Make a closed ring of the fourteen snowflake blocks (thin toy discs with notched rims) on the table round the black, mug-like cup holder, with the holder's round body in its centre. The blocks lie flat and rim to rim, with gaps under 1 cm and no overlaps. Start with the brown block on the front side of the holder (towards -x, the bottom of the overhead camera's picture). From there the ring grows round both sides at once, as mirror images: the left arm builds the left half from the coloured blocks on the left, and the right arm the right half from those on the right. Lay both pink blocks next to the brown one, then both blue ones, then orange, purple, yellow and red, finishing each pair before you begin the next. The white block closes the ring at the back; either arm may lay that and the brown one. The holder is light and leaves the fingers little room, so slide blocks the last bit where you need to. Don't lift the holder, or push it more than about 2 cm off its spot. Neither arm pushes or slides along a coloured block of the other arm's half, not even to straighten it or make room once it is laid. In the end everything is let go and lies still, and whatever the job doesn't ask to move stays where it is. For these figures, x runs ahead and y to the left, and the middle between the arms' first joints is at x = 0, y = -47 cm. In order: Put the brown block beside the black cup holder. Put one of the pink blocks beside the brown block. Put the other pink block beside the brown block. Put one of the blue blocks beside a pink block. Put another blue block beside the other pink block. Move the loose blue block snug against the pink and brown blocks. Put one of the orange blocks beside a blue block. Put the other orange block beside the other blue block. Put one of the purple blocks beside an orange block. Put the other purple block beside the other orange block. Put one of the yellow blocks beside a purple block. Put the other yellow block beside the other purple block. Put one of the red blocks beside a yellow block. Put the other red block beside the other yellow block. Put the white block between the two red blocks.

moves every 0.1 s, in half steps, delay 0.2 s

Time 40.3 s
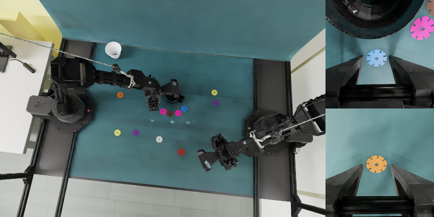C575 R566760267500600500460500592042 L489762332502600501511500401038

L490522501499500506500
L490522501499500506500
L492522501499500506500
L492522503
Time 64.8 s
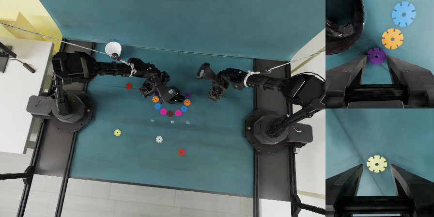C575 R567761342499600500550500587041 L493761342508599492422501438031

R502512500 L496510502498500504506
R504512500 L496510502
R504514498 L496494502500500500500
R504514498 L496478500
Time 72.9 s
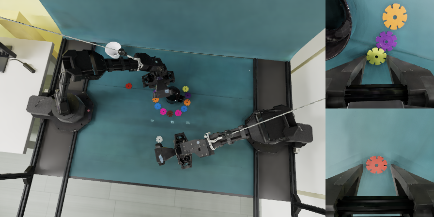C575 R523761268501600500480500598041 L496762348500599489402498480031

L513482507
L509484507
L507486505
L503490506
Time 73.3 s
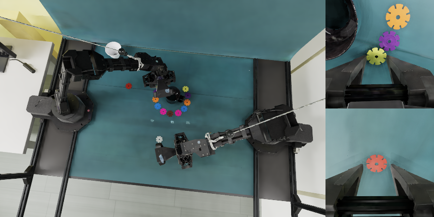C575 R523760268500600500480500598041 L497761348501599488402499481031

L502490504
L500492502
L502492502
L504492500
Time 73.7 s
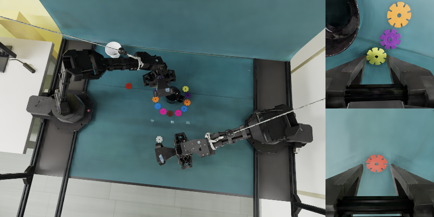C575 R523760268500600500480500598041 L497761349502599488402499480031

hold
hold
hold
hold
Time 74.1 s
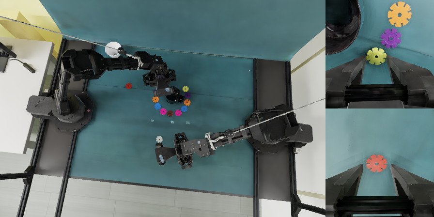C575 R523760268500600500480500598041 L498760349502599488402500480031

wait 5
R504504502 L500508500
R508508499 L500516502502500502500
R508512499 L498518502
R504512500 L496518500
R500510500 L496518498498498504514
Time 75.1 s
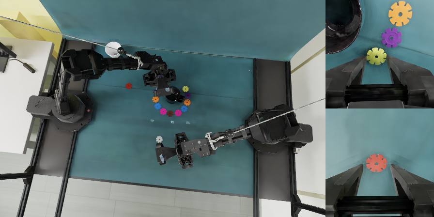C575 R524761268500600500480500598041 L498760349503599489402501481031

R502514500502500498500 L496518498498498504512
R502518502 L496518496498500504507
R504522500 L496518496
R506524497 L496506498
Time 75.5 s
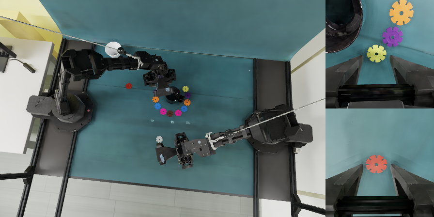C575 R524761268499600500480500598041 L498760350503599489402501481042

R506526499501498494500 L496490498500500500500
R508524499501498492493 L492470499500492500500
R506524499501498494493 L486454499500482500500
R506524501501498494492 L470462501502460500500
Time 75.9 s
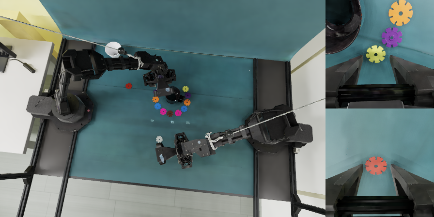C575 R523762268499600500480500598040 L498760349502599489402500480042

R506522499501498494495 L454478505504440500500
R506522499501500494492 L442494504504426502500
R506524501501500494494 L436498507504422502500
R508502501502498496495 L434500507504420502500
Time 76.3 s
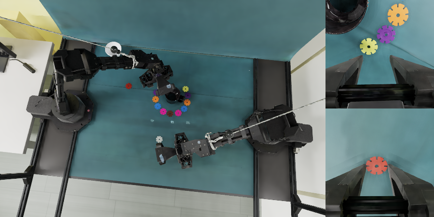C575 R523762268499600500480500598032 L492755350505600492415500448042

R508478499500498498495 L434502507502420504500
R506460516500498502495 L434502505502420504500
R503450530498500504505 L432502507502420504500
R513468571499502508500 L432502507500420504500
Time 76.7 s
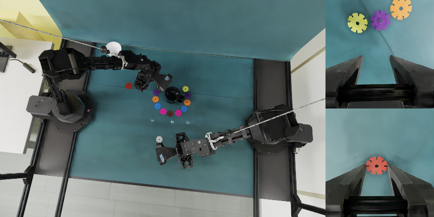C575 R524759268500600500480500598032 L482754351506600497453500412042

R519486609499506512500 L432504507501420506500
R530496634498510516500 L430504507501420506500
R539500641498510516500 L432504507501420506500
R543504642498508516500 L440506504498434504500
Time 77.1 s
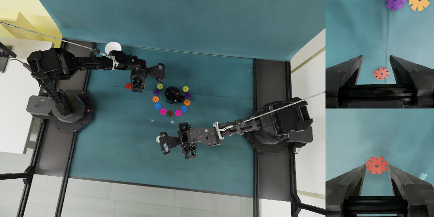C575 R527754284493600499482499598032 L472754352504600500503500400042

R544506638496508519500 L448508505498446504500
R540506639496510519500 L455522497498470504500
R535506641498510516500 L459536490500488504500
R517508643498510516500 L465540488
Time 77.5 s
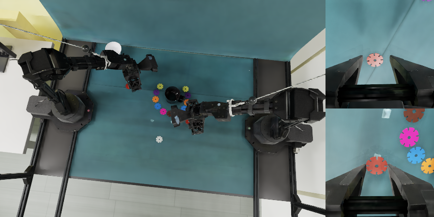C575 R534754309481598498486499599032 L464755353502600501538500408042

R505508642496510517500 L469536489
R478510639496512517500 L477524492
R456512637496510517500 L483516494
R449512610497508514500 L487510495
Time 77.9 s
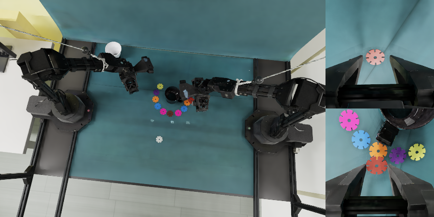C575 R536753332471596498490499600032 L461759352502600501539500408042

R448510584497506510500 L489510495
R456520545496502504500 L487510495
R466530526 L488510497
R475534513 L490508499
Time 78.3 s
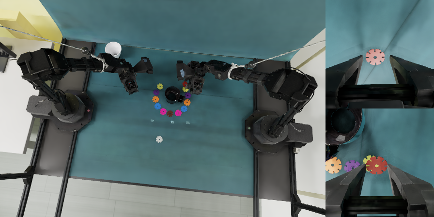C575 R528753350463593500496499600032 L460759352502600501540500408042

R481536510 L494506499
R487528507 L496504498
R490520505
R492514503
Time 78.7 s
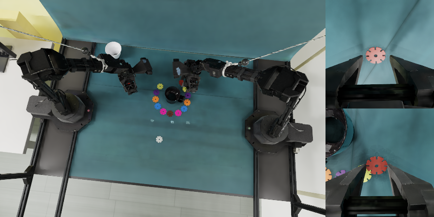C575 R525757353463593499496499600032 L459760351501600501539501408042

R494512501
R494512501
R496512500
R496510500
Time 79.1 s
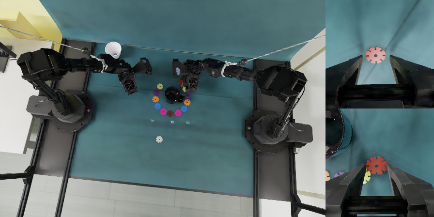C575 R525757353463593499496499600032 L459760351501600501539501408042

R498504500
hold
hold
hold
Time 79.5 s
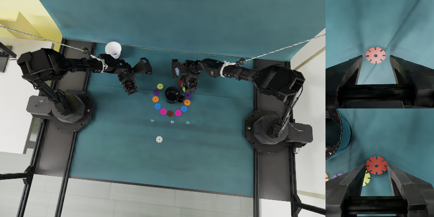C575 R524758353463593498495500600032 L459760351501600501539501408042

hold
R500510498 L496504502
R500518500498502500500 L492506501
R502518498 L496508502
R502512500 L498508502
R502506498500500498514 L498508502
R504504500500500498510 L498506502
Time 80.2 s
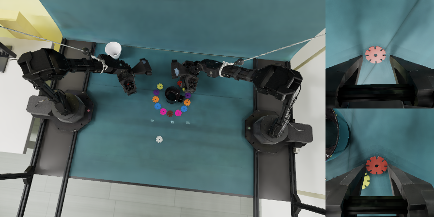C575 R524761353463593498496501600032 L458762351501600501539501408042

R504504500500500498505 L500506504498500500500
R504502500 L500504502
R502488500 L500504504
R502476500500498502500 L500506502
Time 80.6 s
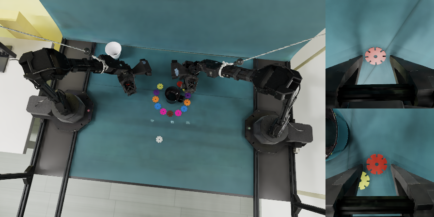C575 R524761353464593498496500600042 L458762351501600501539500408042

R513462493502502502500 L500506504500500500493
R525448487 L500506504500500502493
R565460463502508496500 L500506504498500502491
R597476444501512490500 L500506504498500500494
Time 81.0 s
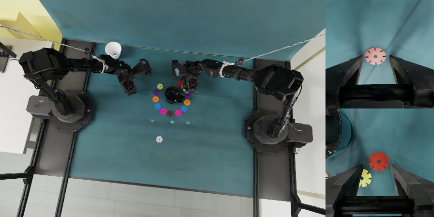C575 R525759352464593498495501600042 L458762351501600501539500408039

R620478431501514486500 L500506502500500500492
R629470422503514486500 L500506502500500500494
R629464421500512484500 L500490502500500500495
R623460421500510484500 L500474502500500498495
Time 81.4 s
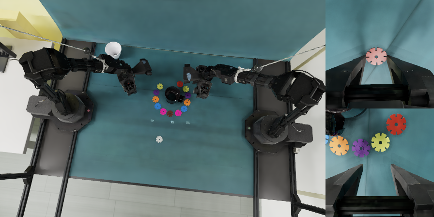C575 R545753342471596501505501600042 L458762351501600501540500408031

R592472438501508488500 L516458502502506496495
R566484455499504492500 L533444505503512490506
R536494474 L577452510508528479500
R517500486 L610466511509542471500
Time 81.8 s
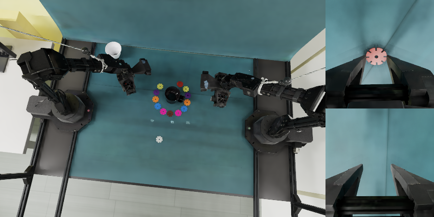C575 R560747332477597503511500599042 L457760351499600500538500408031

R509506493 L636478508508552465500
R509506493 L646486509506554463500
R506506495 L650488511502552464500
R506506495 L652486511500552462500
